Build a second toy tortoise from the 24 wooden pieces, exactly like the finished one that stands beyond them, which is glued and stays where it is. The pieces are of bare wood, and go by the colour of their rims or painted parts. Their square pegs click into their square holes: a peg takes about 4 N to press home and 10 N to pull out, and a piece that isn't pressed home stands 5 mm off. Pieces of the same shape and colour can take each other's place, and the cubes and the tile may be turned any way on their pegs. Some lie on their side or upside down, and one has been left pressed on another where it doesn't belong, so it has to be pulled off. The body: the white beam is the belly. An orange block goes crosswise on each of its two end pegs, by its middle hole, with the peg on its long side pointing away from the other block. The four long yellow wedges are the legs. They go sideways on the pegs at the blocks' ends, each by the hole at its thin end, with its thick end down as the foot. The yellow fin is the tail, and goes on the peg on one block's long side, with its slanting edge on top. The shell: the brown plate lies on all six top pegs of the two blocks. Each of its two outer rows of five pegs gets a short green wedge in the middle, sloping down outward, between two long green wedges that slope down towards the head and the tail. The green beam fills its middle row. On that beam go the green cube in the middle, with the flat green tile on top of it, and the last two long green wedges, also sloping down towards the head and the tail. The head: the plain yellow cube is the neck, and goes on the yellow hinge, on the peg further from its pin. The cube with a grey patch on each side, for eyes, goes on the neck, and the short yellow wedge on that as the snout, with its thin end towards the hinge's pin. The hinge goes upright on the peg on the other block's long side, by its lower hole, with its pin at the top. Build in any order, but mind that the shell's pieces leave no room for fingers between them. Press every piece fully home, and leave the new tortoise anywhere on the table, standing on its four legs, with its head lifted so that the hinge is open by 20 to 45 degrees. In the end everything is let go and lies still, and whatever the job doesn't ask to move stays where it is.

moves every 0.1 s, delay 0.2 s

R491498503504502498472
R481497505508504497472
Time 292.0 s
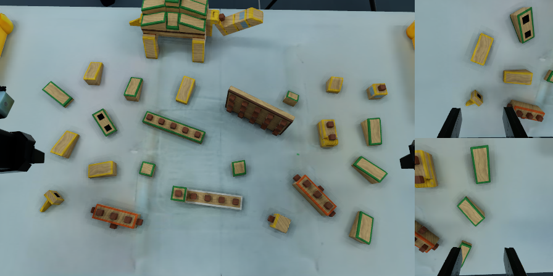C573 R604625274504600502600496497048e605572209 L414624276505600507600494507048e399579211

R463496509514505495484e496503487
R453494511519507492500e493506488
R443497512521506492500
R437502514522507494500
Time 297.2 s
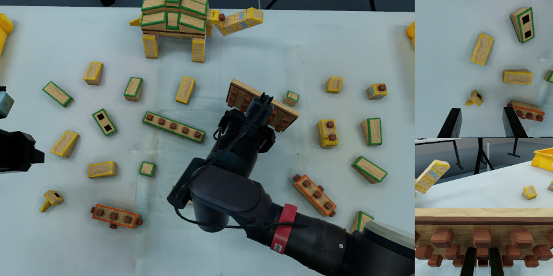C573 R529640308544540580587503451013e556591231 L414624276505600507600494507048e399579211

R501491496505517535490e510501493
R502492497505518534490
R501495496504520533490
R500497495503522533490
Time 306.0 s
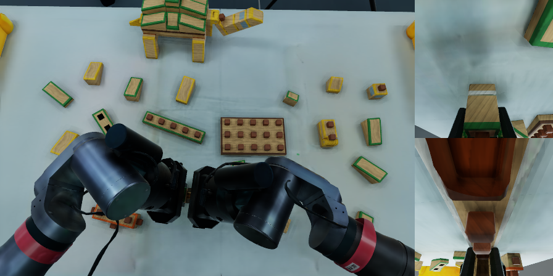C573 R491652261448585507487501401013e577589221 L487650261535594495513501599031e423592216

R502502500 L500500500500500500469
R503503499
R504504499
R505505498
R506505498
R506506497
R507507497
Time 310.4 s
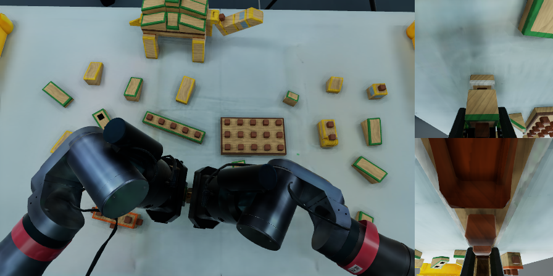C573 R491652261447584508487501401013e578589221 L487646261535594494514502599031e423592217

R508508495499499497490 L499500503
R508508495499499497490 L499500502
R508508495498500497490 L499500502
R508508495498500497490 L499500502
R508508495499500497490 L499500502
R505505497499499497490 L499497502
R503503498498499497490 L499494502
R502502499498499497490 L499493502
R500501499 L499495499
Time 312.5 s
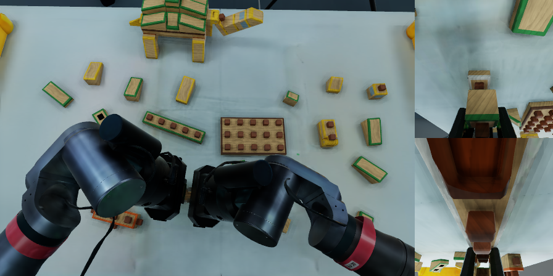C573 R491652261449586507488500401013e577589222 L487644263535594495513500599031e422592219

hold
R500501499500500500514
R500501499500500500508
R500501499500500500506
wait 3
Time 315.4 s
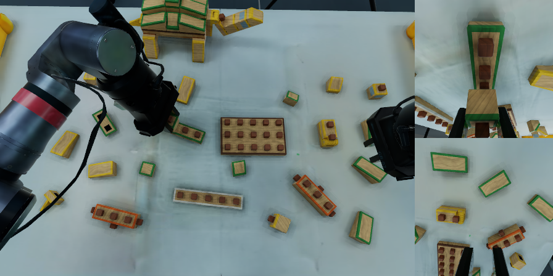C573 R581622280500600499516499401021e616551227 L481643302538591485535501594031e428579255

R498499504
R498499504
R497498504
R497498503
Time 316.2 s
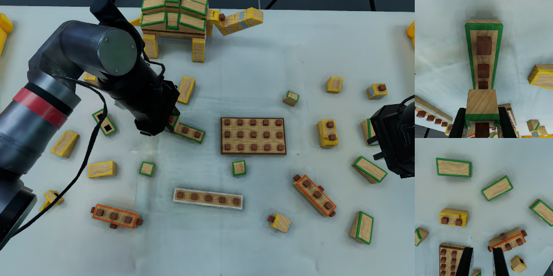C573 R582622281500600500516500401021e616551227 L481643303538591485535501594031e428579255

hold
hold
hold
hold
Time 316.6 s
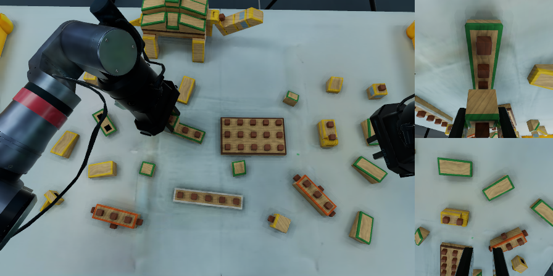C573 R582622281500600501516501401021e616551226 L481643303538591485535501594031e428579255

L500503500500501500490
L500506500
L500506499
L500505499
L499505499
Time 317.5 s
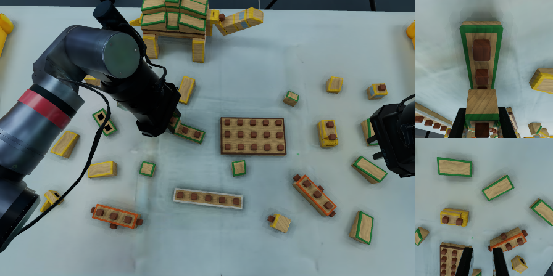C573 R582622281500600501516501401021e616552226 L481646303538591485536500593031e429579255

hold
L499504500
L500507500
L500507501
L500507500
L500504500
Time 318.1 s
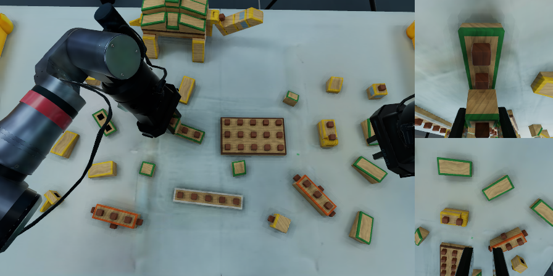C573 R582622281500600501516501401021e616552226 L481648303538591485536500593031e430579255

L500504499
L499503499
L499501499
L499501498
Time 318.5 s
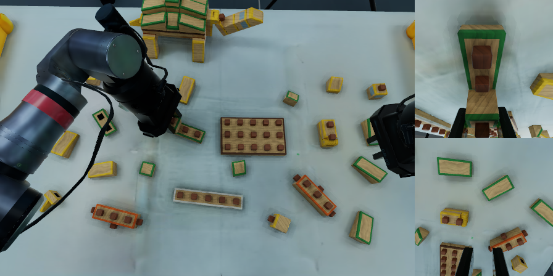C573 R582622281500600501516501401021e616552226 L482648303538591485536500593031e430579255

L499502498
L499502499
L499502499
L499502499
L499502499
L499502499
L499502499
L499502499
L499502499
L499502499
L499502499
L499502499
R497500497499494499527 L499502499500500500517
R494500495499488499527 L499502499500500500517
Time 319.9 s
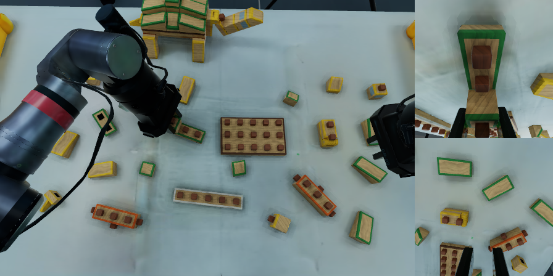C573 R582622281500600501516501401021e616552226 L482648303538591485536500593031e430579255

R487499491498478499516 L497492500500500500515
R484499488498470498500 L495481501
R481501486498465497500 L484471499501500502500
R479502484497463497500 L474468495502500504500
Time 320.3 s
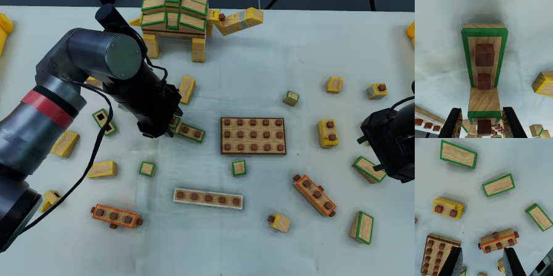C573 R578622278502600498540498408047e616551228 L481646303538591485536500593047e429579255

R476505482496462498500 L458468489503500507500
R474508481495462499500 L448469484504500509500
R473511480494462499500 L440475482504500510500
R473512480494462499500 L439479481504500510500e449479479
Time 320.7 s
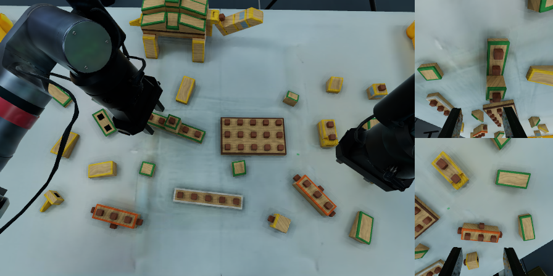C573 R570624271507600495581492442047e613553232 L469633300531594488537500593047e418577252

R472512480494462499500 L438482479504499510500e448473478
R472512479494462500500 L436483479504500511500
R472513480494462500500 L439486479503500511500
R473514480494462499500e479509523 L441489480503500510500
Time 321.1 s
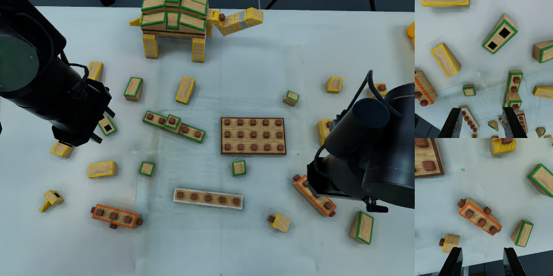C573 R559629263512599492599487495047e608558238 L445625292518598494536500593047e399570243

R473515481493462500500e477507525 L451496482503500509500e469468476
R476516483493461500500 L459500485503499508500e475470480
R478517484493464500500 L470502488501500506500
R480517484492466500500 L479501493501500504500
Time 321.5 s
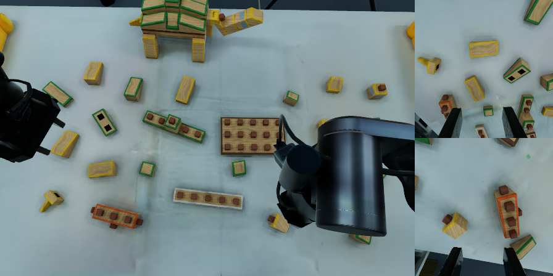C573 R550635255517598490589489544047e601563245 L426621287506600499536499593047e387560234

R484515488493472500500 L490500497
R487513491494477500500e479501517 L496499499
R490509494496484500500e484497517
R494506497498489499500 Le498493503
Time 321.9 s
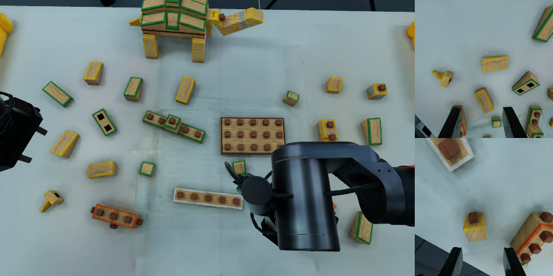C573 R541642248522597489555498584047e591568250 L417622283500600500536500593047e382555229

R497503498499495500500 Le498493503
hold
hold
hold
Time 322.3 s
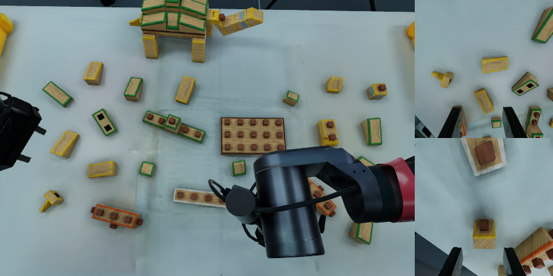C573 R539644247523597489543500590047e587567254 L417622283500600500536500593047e382554230

hold
R502507501
R503515501
R504521499
R503523497
R502519497
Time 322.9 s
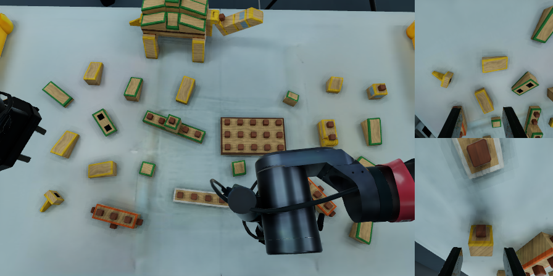C573 R539647248523597489543500590047e587568254 L417622283500600500536500593047e382554230

R502515497
R501508498
R501503498
hold
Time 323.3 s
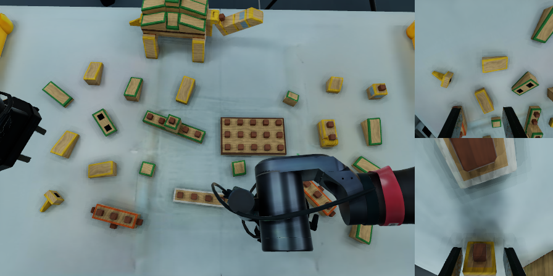C573 R540655247523597489543500590047e586570252 L417622283500600500536500593047e382553230

hold
hold
R500501499500499500460
R499501499500499500460
R499500500500500500466
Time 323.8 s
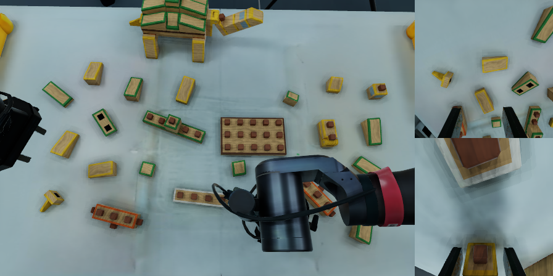C573 R540655247523597489543500590040e586570252 L417622283500600500536500593047e382553230

R500500500500500500469
R500500500500500500469
R500500500500500500469
hold
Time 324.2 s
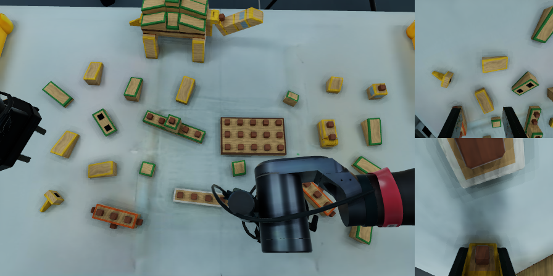C573 R540655247523597489542500591031e586570252 L417622283500600500536500593047e382553230

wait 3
R500490500
R500481500
R503473509507504501490
R506471516513507501490
R511473527522512503490
R514476534529516505490
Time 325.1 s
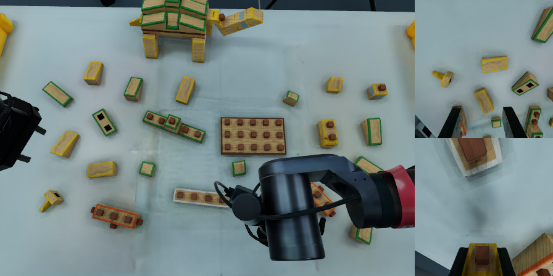C573 R541647248522597494546495588031e589568252 L417622283500600500536500593047e382553230

R519480537531517508490
R520483538530517511490
R522486540529516514490
R522488541529515515490
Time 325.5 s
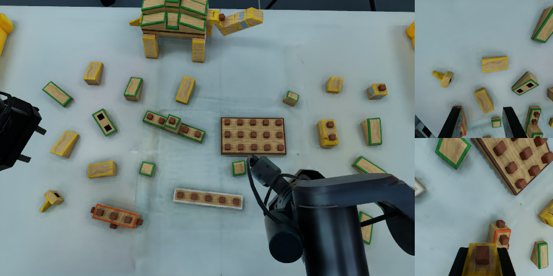C573 R545639261517595526564470571031e597563248 L417622283500600500536500593047e382553230

R524489542529515516490
R524489542529515516490
R524491540528514517490
R522494539528512519490
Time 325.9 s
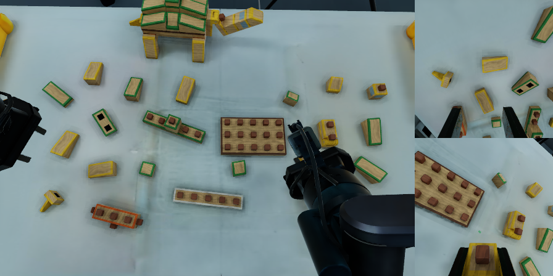C573 R553633279507578562585463537031e608559238 L417622283500600500536500593047e382553230

R520499535526509520490
R517503531524506520490
R513505524519504517490
R511507519515503513490
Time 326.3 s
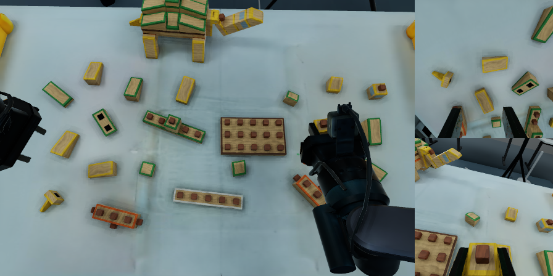C573 R562630298501543590599485506031e609562229 L417622283500600500536500593047e382553230

R505510511509502507490e489517492
R502514504503501501490e490514494
R501509500
hold
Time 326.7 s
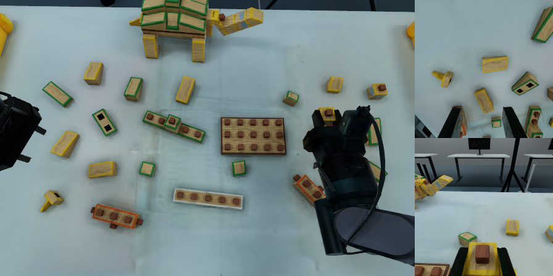C573 R565633304499526596600500501031e605568226 L417622283500600500536500593047e382553230

hold
hold
R501496488
R501493477
R502497465
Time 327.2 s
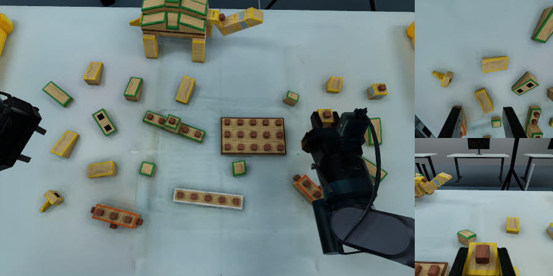C573 R565635304499526597600500501031e604570225 L417622283500600500536500593047e382553230

R503501459
R502510471
R501516488
R500510499
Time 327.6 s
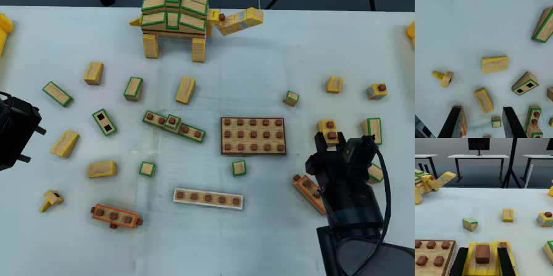C573 R566634291499526597600500501031e606569219 L417622283500600500536500593047e382553230

R500503500
hold
hold
R504499509
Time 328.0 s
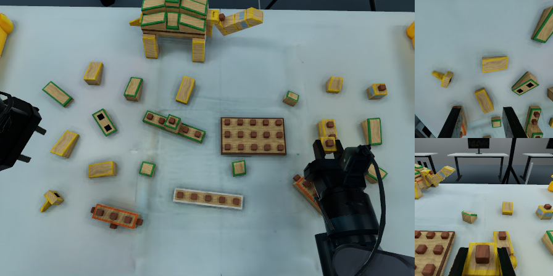C573 R566638289500526597600499501031e605570218 L417622283500600500536500593047e382553230

R509499517
R515498526501500500490
R518499530
R517498530
R515498527
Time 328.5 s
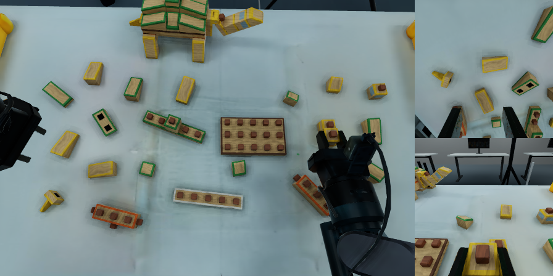C573 R569638294499526596600500501031e606570221 L417622283500600500536500593047e382553230

R509502517501499500490
R506506509
R501505503
R499502501
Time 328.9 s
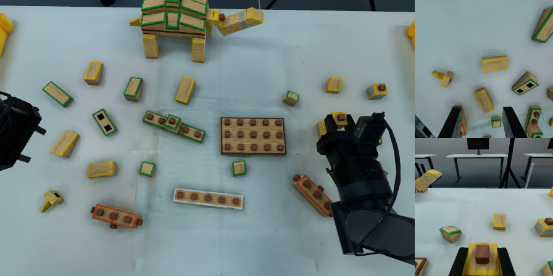C573 R575639304498526597600500502031e606568225 L417622283500600500536500593047e382553230

hold
hold
hold
hold
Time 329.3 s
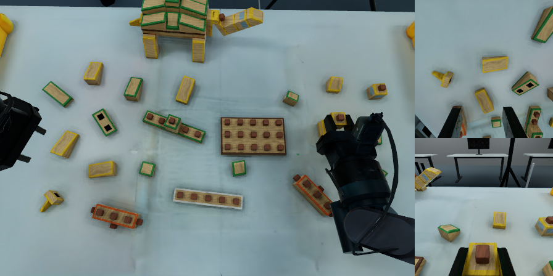C573 R575640305498526597600500502031e605569225 L417622283500600500536500593047e382553230

R499501500
R499502500
R500503500
R500503500
R500503500
R500503500
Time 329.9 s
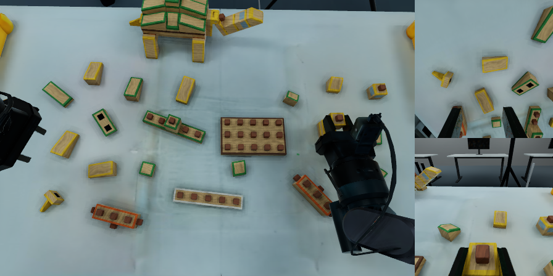C573 R575641305498525597600500502031e604570225 L417622283500600500536500593047e382553230

R500502500
hold
hold
hold
